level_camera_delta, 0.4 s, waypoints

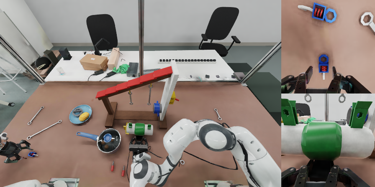R -13 891 288, 3 30 95, 100 0 -3, 41. L -819 886 157, 23 97 -3, 16 -1 99, 50. Camera 930, 0 78 63, 100 0 0

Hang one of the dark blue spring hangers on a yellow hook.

R499504500500500500460 L504507499500500499499
